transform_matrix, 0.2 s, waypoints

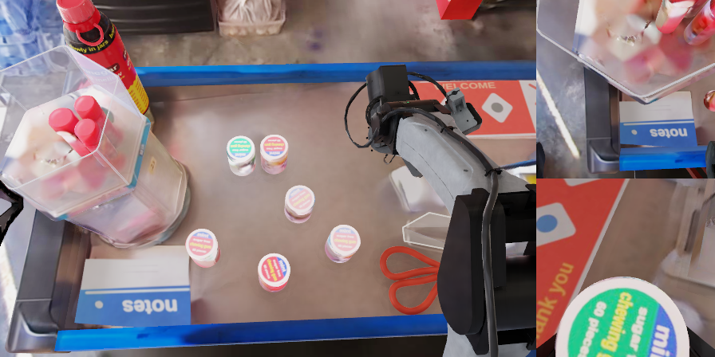R 467 -336 67, 25 -69 -68, -94 -35 1, 51. L 272 291 316, 47 0 -88, -1 -100 -1, 98. Camera 118 -27 711, 41 -1 -91, -1 -100 0
right matrix: 0.249 -0.936 0.248 0.467 -0.636 -0.351 -0.687 -0.336 0.730 0.014 -0.683 0.067; gripper: 0.051
left matrix: 0.881 -0.015 0.473 0.272 -0.019 -1.000 0.005 0.291 0.473 -0.013 -0.881 0.316; gripper: 0.098

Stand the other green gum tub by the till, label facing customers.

right matrix: 0.239 -0.941 0.241 0.469 -0.626 -0.339 -0.702 -0.340 0.742 0.017 -0.670 0.071; gripper: 0.045
left matrix: 0.881 -0.015 0.473 0.272 -0.019 -1.000 0.004 0.291 0.473 -0.013 -0.881 0.316
